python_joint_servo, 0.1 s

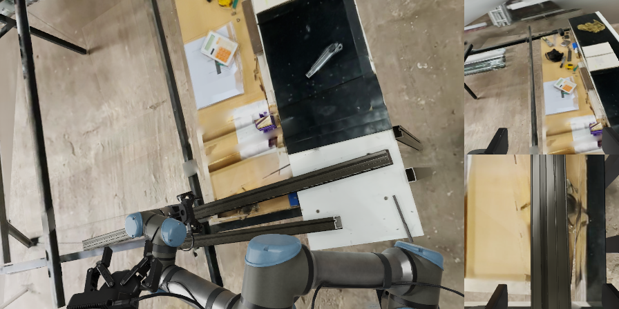R joints -22 -135 -64 -84 83 156, 412 344 67, 1 -29 -96, -100 -5 0, 88. L joints -59 -47 -96 -75 71 30, 357 209 654, 82 10 -56, -4 -97 -22, 88. Camera 370 -321 1269, 16 38 -91, -21 -89 -41
right.servo_j([-0.376, -2.363, -1.122, -1.470, 1.447, 2.731])
right.gripper.move(0.088)
left.servo_j([-1.024, -0.822, -1.677, -1.305, 1.246, 0.529])
left.gripper.move(0.088)

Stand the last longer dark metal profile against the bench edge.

right.servo_j([-0.376, -2.368, -1.127, -1.461, 1.448, 2.730])
